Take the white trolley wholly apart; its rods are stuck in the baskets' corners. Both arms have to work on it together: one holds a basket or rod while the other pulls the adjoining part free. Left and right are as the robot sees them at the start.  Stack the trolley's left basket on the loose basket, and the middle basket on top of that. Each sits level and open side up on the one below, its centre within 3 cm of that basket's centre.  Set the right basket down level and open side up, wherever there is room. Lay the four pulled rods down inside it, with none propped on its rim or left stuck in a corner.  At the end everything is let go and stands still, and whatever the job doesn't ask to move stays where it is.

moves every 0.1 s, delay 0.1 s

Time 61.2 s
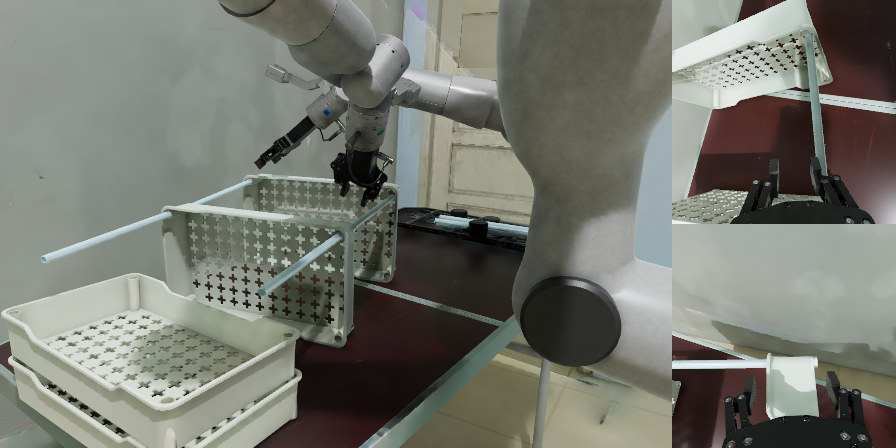C515 R460545538427564524531500595070e586517509 L506550475493575566586538466032e475472367

L497500500
L497501500
L497501500
L497501500
hold
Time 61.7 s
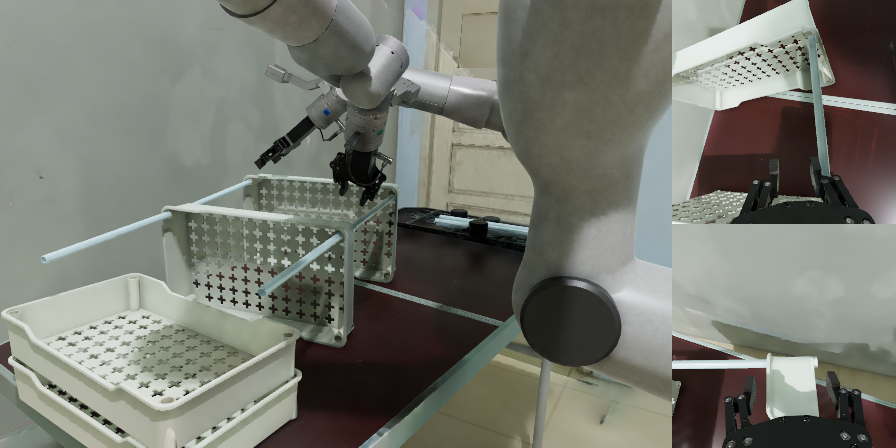C515 R460545538427564524531500595070e586517509 L506550475492574566586539467032e475472367

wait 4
L496501503e500500502
L484502510500499503500e501502505
L468504519501498507500e502504510
L455506527502497510500e503507515
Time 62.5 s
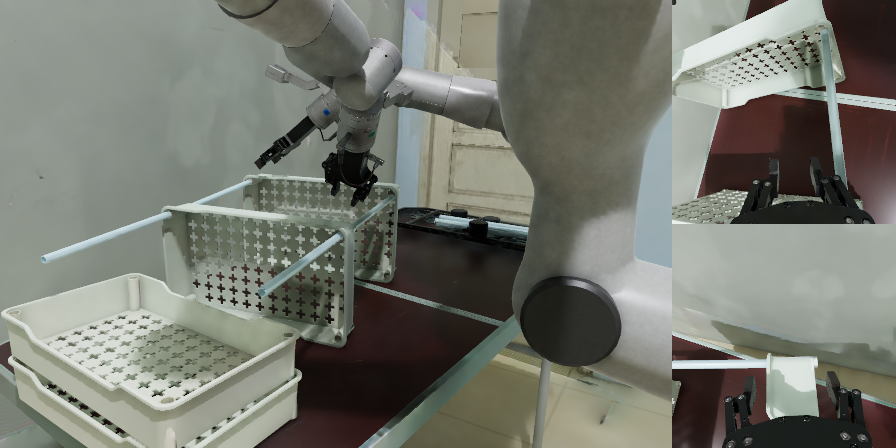C515 R460545538427564524531500595070e586517509 L501551478489574567584542467032e475473369

L444508530501496512500e504508518
L437509529500495514500e506509520
L432507527499495515500e507510521
L432506522498495515500e507510520
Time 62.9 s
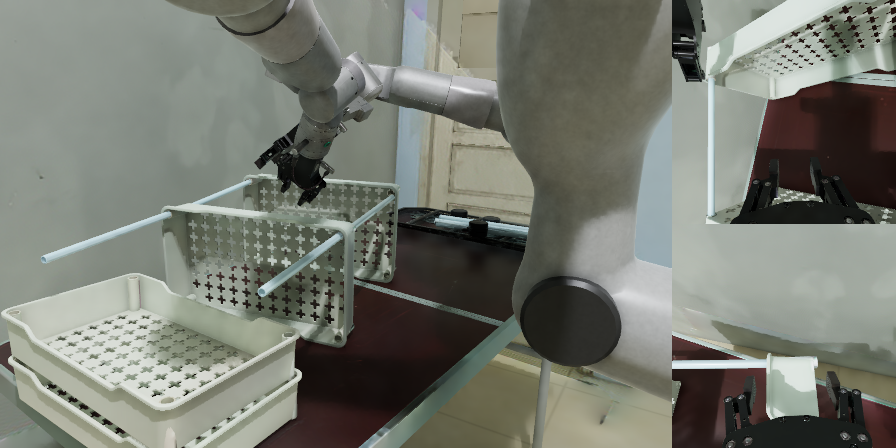C515 R460545538427564524531500595070e586517509 L476553491471569567576559472032e477476376

L434503517498495515500e508510519
L441501512497495514500e508509518
L451501507497496511500e507508515
L464500504498497508500e506506511
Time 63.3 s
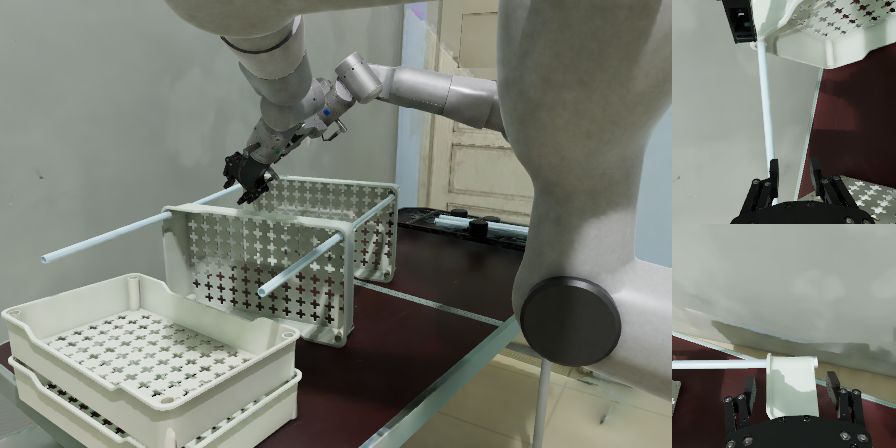C515 R460545538427564524531500595070e586517509 L450553497453562562563573474032e480479384

L479501501499498505500e504504507
L493502501e502502503
hold
hold
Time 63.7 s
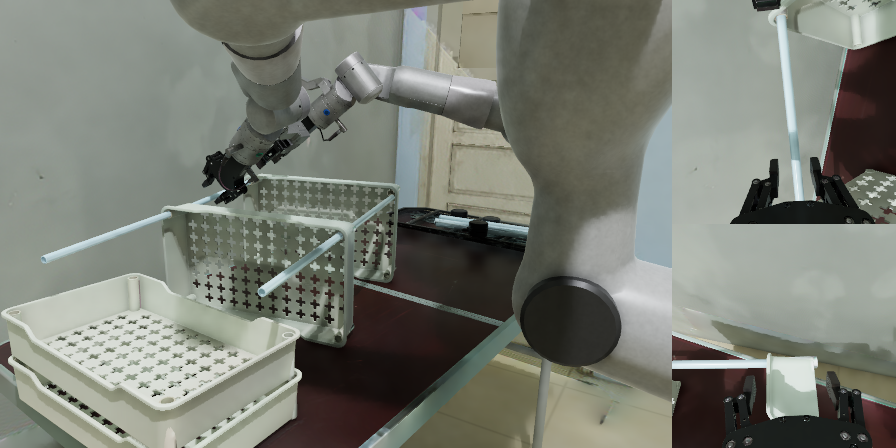C515 R460545538427564524531500595070e586517509 L442553498447560560559577475032e481481387

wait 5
L495505502499498500500e503503506
L484515506499495500500e511512517
L478522509499493500500e517518524
L482519506499494500500e516516521
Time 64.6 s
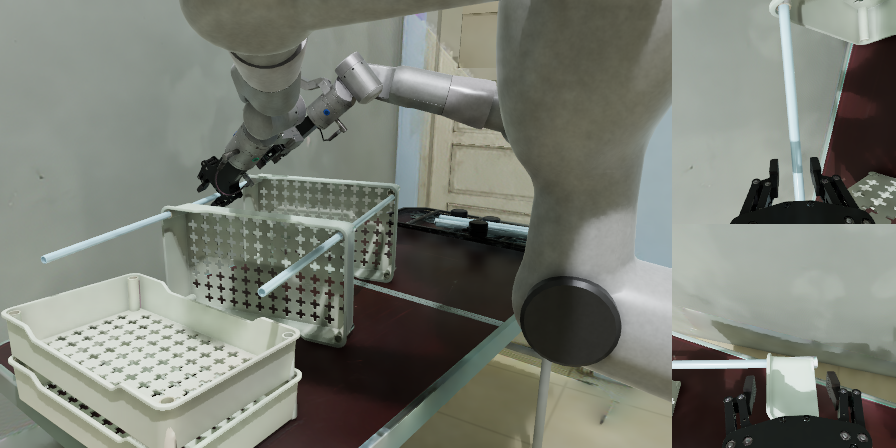C515 R460545538427564524531500595070e586517509 L436558500444561556560576478032e484483391

L492509502500497500500e508507510
L498502500
hold
hold
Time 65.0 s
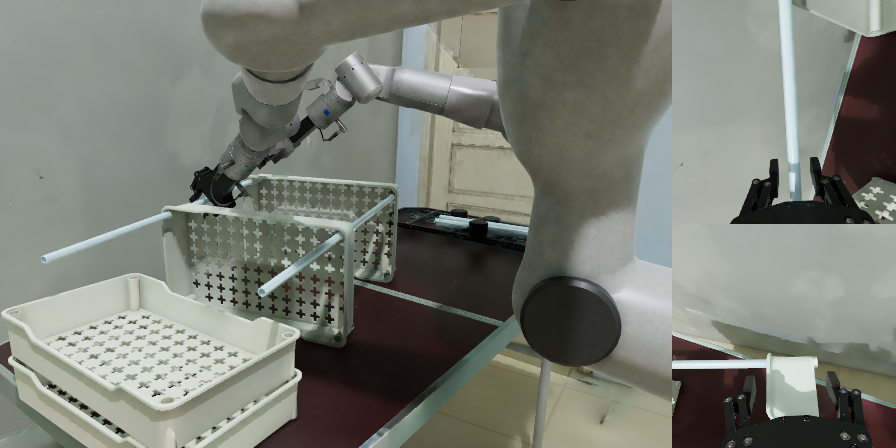C515 R460545538427564524531500595070e586518509 L435561501443561555561576479032e487486394

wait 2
R497511501e498502498
R492532504e495504495
R492539503499501499500e494504495
R497523501e496502497
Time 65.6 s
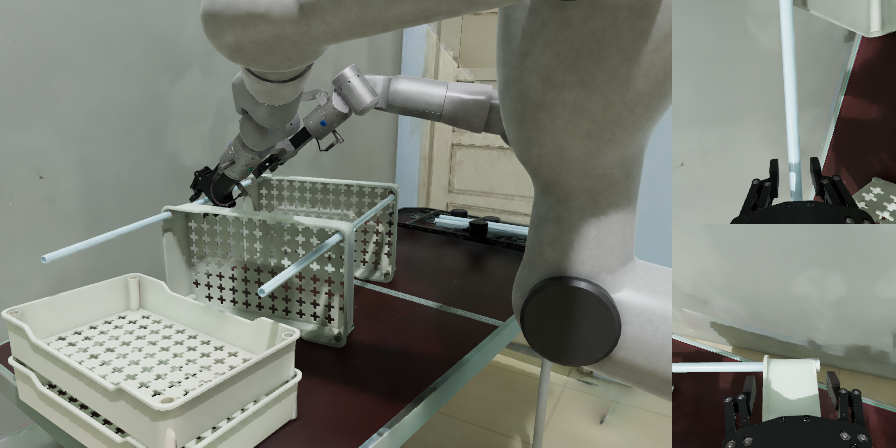C515 R458555539427564524531500595070e585518508 L435560501443561555561576479032e487486394

R499504500
hold
hold
hold
R500500501500500500460 L499500500500500500469
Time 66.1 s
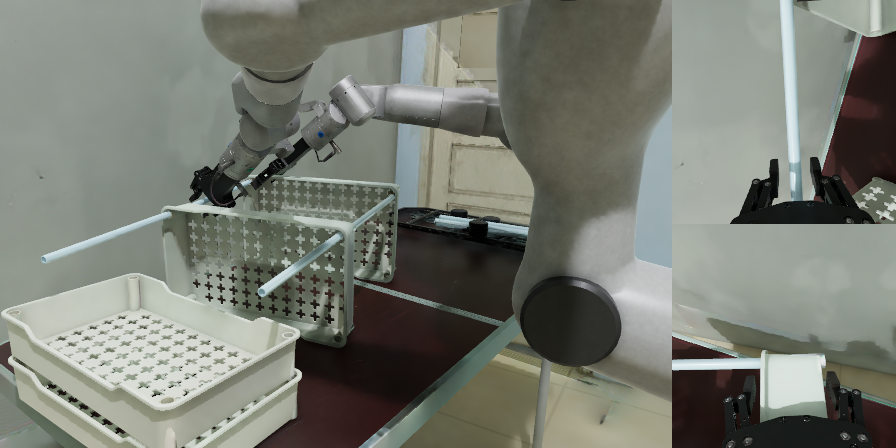C515 R458557539427564524531500595070e584519508 L435560501443561555561576479032e487486394

R499500501500500500460 L499501500500500500469
R499500501501500500460 L500501501500500500481
R500500500501500500460 L500500501500500500491
R500500500500500500460 L501500500500500500491
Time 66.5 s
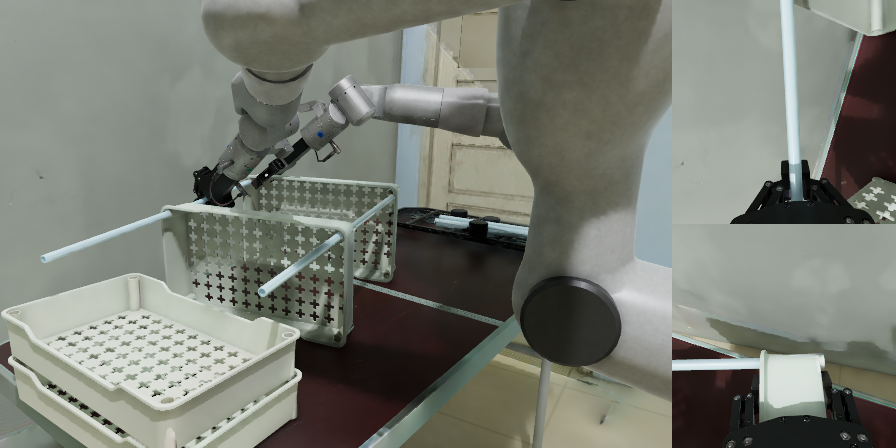C515 R458556540427564524532500595056e584519508 L434561501442561555561577479010e487486395

R500500500500500500460 L500500500500500500491
hold
R503501510e503495505
R510500531e508485514
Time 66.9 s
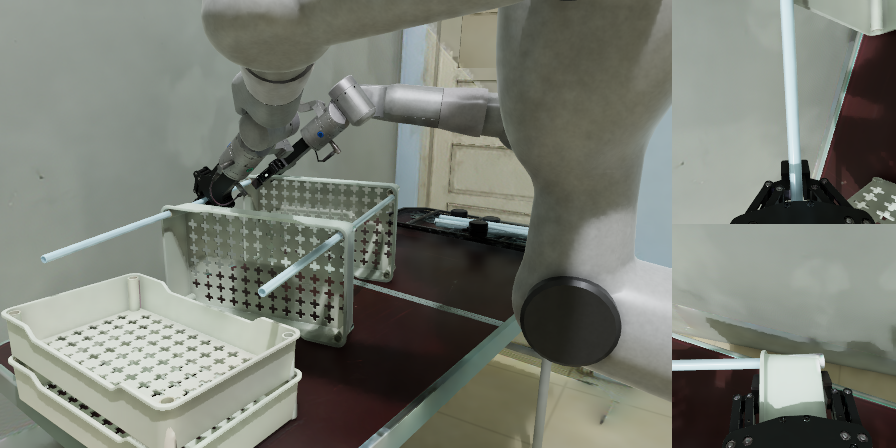C515 R457556540427564524531500595056e585518508 L434561501442561555561577479010e487486395

R515499541e509482517
R514499535503503499490e507489510 L498501498
R510499527503504499490 L493502493
R509499524503504499490 L490503491498497501491
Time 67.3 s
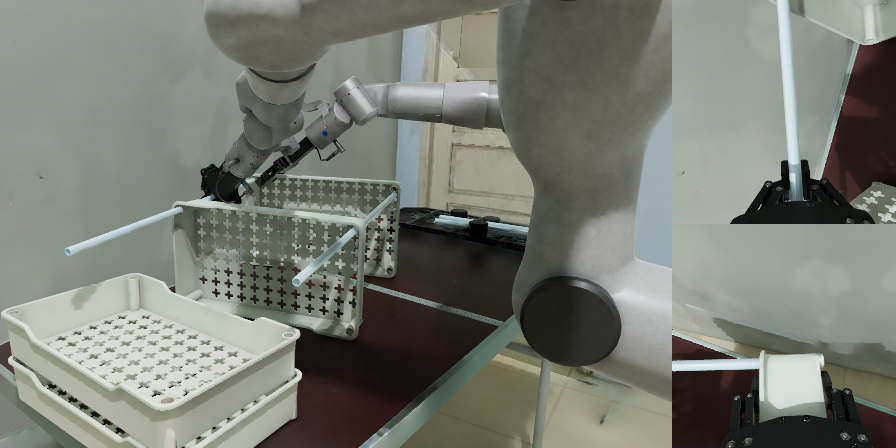C515 R459557544425564519527503596056e586514512 L437560504444560557561576479010e487486395

R509499523503505499490 L490503490498497501491
R509499523504505499490 L489503490498497501491
R509499522504505499490 L489503490498497501491
R509499522504504498490 L489503490498497501491
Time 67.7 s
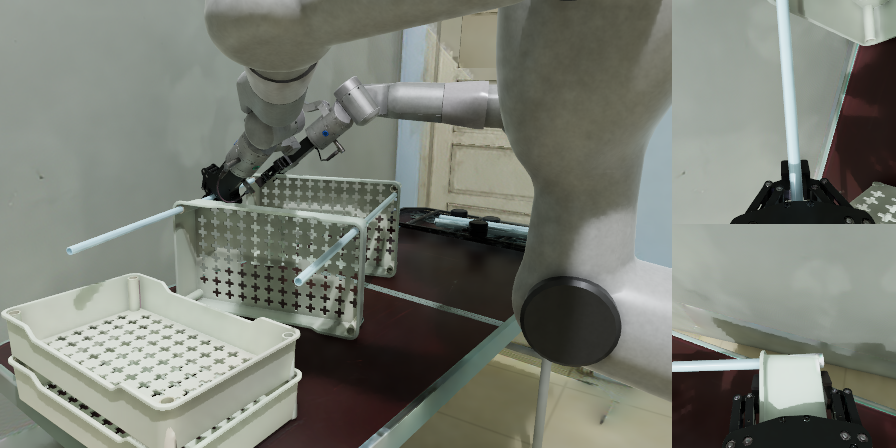C515 R459557544425563519528503596056e586514512 L437560504444560557561576479010e488486396

R509499522503504498490 L489503490498497501491
R508499522503504499490 L489503489498497501491
R508499522503504499490 L489503489498497501491
R509499522503504499490 L489503490498497501491
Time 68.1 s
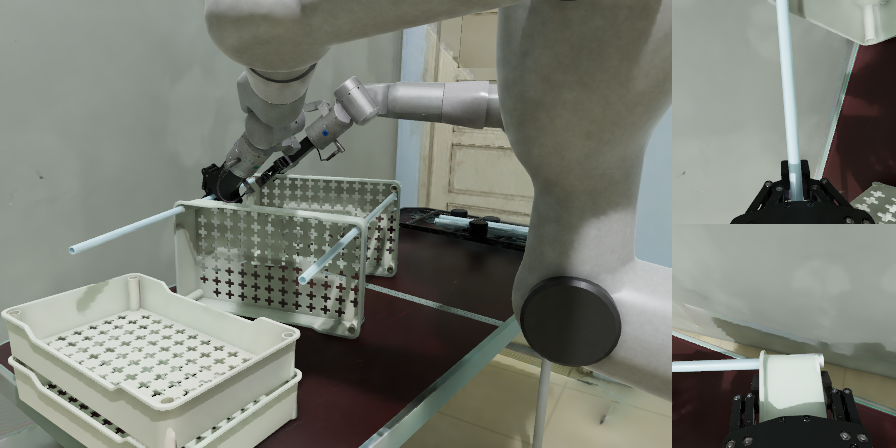C515 R459557544425564519527503596056e586514512 L438560504444560557561576479010e488486396

R509499522504504499490 L488504490498497501491
R509499522504505499490 L488504490498497501491
R508499522503504498490 L488504489498497501491
R508499521503504498490 L488503489498497501491
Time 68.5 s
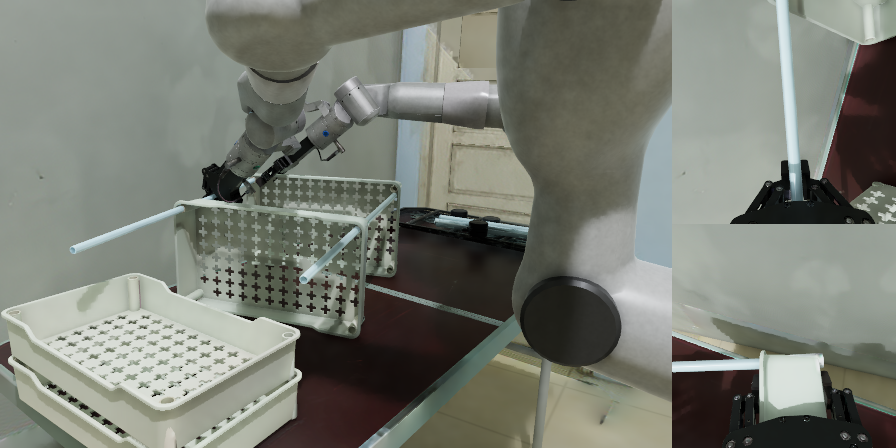C515 R459557544425564519528503596056e586514512 L438560504444560557561576479010e488486396

R508499521503504499490 L488503489498497501491
R508499521504505499490 L488504489498497501491
R500500500500500500490 L488504489498497501491
L488503489498497501491
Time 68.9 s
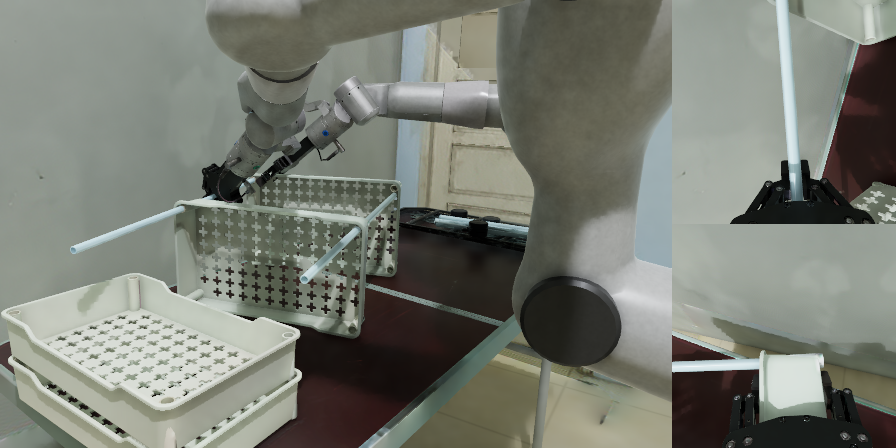C515 R459557544425564519527503596056e586514512 L438560504444560557561576479010e488486396

R501500504 L489503489
R502500506 L490503491
R502500506 L491503492
R502500506 L491502492
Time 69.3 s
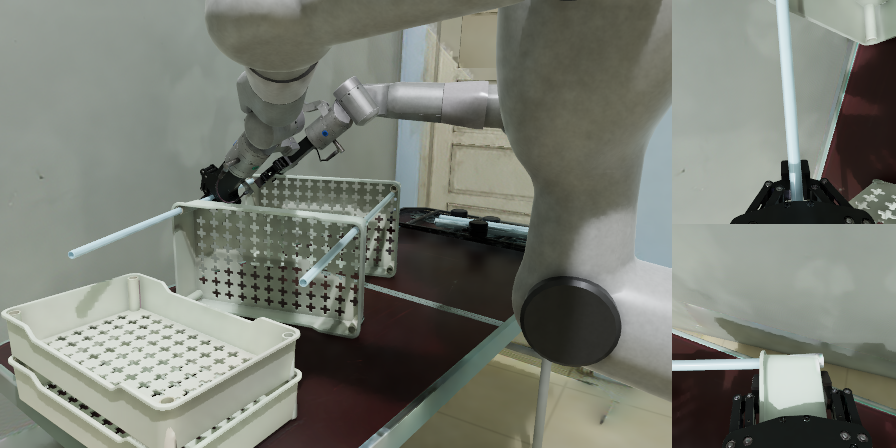C515 R458557543425564518527504596056e586514512 L437560503444561556561576479010e488486396

R506499516502503499490e502498502 L491502492
R512499532504505499490e504494505 L491502492
R515498540504506499490e505493506 L491502492
R514498536504506498490e504494505 L490503491
R505499512 L495501496
R499499497
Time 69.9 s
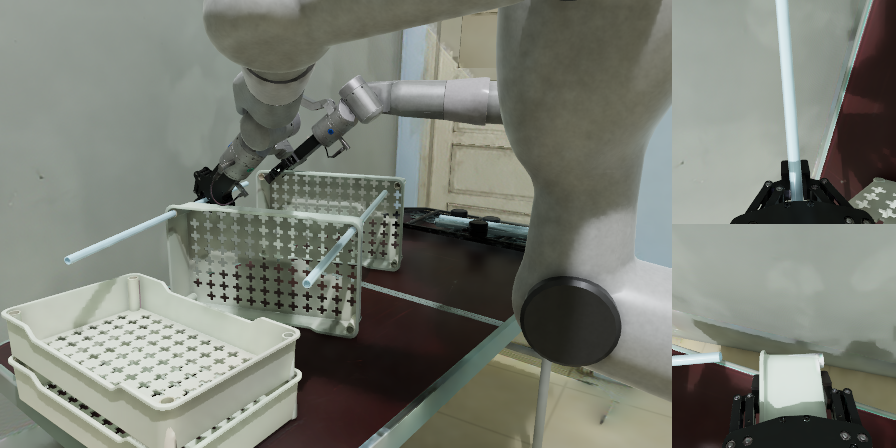C515 R462556554427564525532500595056e587513513 L434561501442561554561577479010e487486395

R499500497
R499500497
R499501498
R499501498
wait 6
R501500501497500501490e501500500
R504499501490499502490e501502499
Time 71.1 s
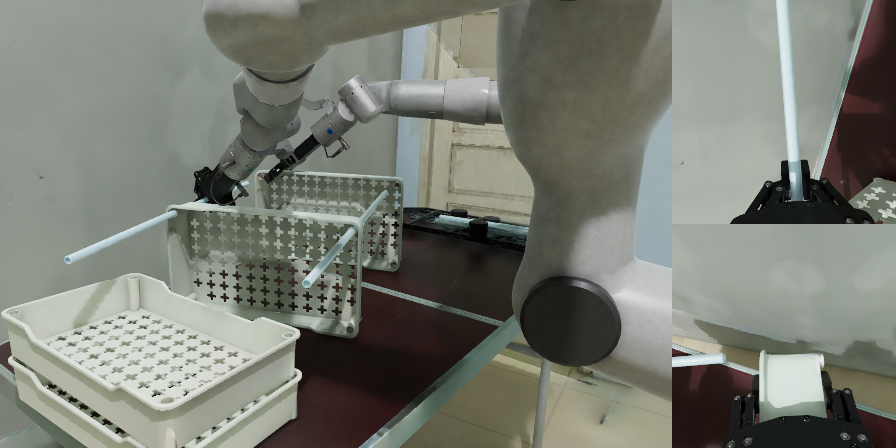C515 R462556553427564524532501595056e587513513 L434561501442561554561577479010e487486395

R509497503481500504490e501504497
R512495503475501506490e501506496
R513491502473501508490e501506495
R512489501476501509490e501506496
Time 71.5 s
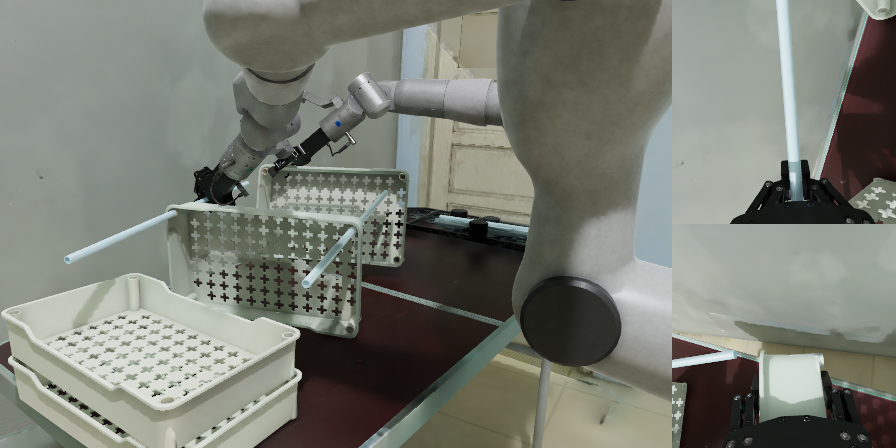C515 R465554553422563504529531591056e587514512 L434561501442561554561577479010e487486395

R508492501484501506490e501504497
R504498501493500502490e500502498
hold
hold
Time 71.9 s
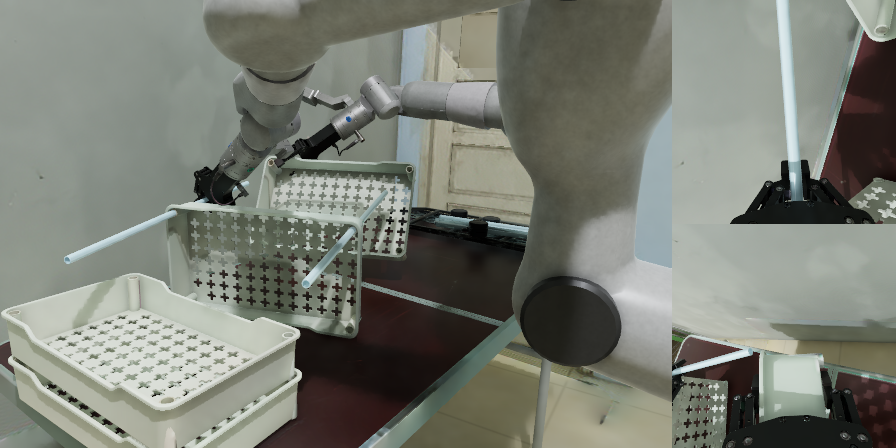C515 R468551553418557492526549583056e587515511 L434561501442561554561577479010e487486395

hold
hold
R504505499497501501490e502504497
R512518496489502504490e507511492
R525536491479504507490e512519484
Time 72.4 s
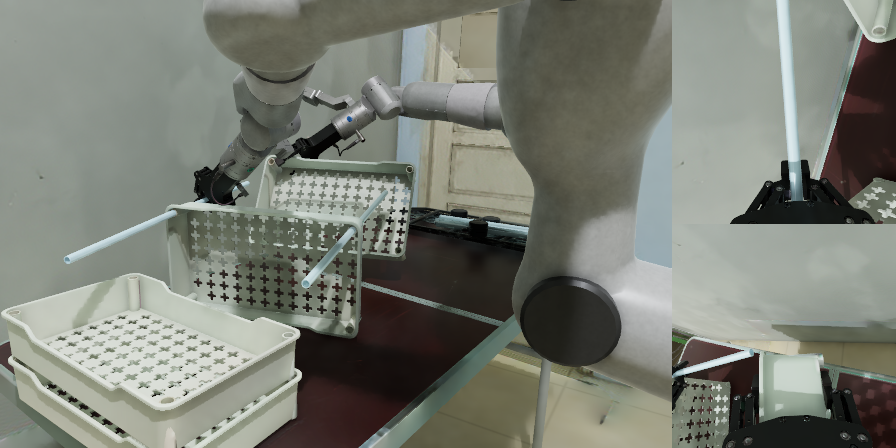C515 R468552553417554491526553581056e588517510 L434561501442561554561577479010e487486395

R541550491471507509490e519526477
R557557492467510512490e524528471
R571559496467514514490e529527468
R581558498470517513490e532524466
